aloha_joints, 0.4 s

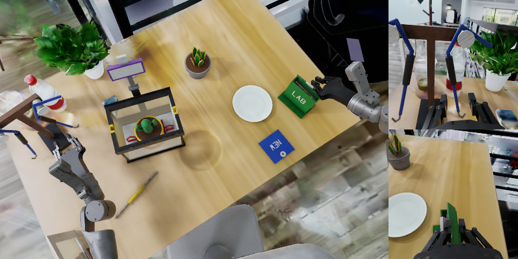R joints 6 46 2 -73 24 12 43, 547 -401 169, 80 42 -44, 50 -86 8, 12. L joints 14 22 -3 -95 -31 -12 20, 491 442 169, 92 40 -2, 39 -91 16, 36. Camera 177 83 1025, 31 -6 -95, -18 -98 0
[0.252, 0.375, -0.045, -1.656, -0.545, -0.202, 0.356, 0.49, 0.098, 0.806, 0.036, -1.273, 0.423, 0.216, 0.745, 0.17]

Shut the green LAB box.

[0.158, 0.320, -0.027, -1.564, -0.512, -0.268, 0.397, 0.50, 0.003, 0.762, 0.053, -1.353, 0.414, 0.192, 0.686, 0.17]
